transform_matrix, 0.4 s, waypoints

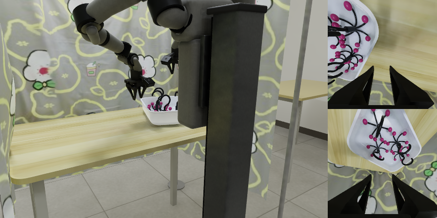R 393 -163 243, 21 -14 -97, 91 40 14, 50. L 421 46 137, 10 -6 -99, -22 97 -8, 39. Camera -679 560 392, 83 -50 -25, -52 -86 0
right matrix: -0.369 0.906 0.209 0.393 0.905 0.401 -0.139 -0.163 -0.210 0.138 -0.968 0.243; gripper: 0.050
left matrix: -0.970 -0.222 0.097 0.421 -0.229 0.971 -0.065 0.046 -0.080 -0.085 -0.993 0.137; gripper: 0.039

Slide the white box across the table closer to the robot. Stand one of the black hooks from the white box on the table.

right matrix: -0.718 0.657 0.231 0.397 0.627 0.754 -0.195 -0.171 -0.302 0.005 -0.953 0.191; gripper: 0.052
left matrix: -0.957 0.272 0.102 0.467 0.259 0.958 -0.122 -0.014 -0.130 -0.090 -0.987 0.124; gripper: 0.040
